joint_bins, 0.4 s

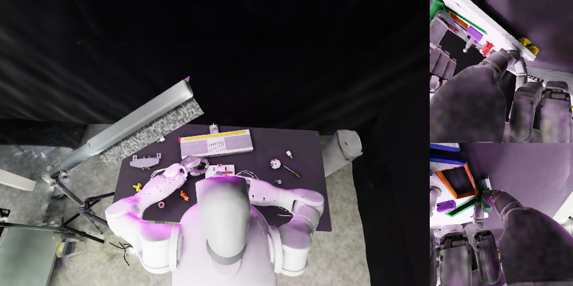R joints 54 -35 4 109 -129 28 -17, 298 36 32, 1 3 -100, -74 -68 -2, 9, tips -39 -86 194, -40 -103 194, -26 -79 97, -5 -80 91, 14 -85 82. L joints 42 -49 18 87 -96 -11 6, 412 82 27, -7 -68 -73, 99 -12 2, 0, tips -35 98 185, -37 104 187, -22 83 95, -3 85 90, 15 90 78. Camera 7 29 1301, 40 1 -91, 1 -100 -1

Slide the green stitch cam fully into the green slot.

134 130 123 125 133 125 127 0 128 128 128 128 128 128 128 128 128 128 128 128 128 128 128 128 128 128 129 128 128 128 0 128 128 128 128 128 128 128 128 128 128 128 128 128 128 128
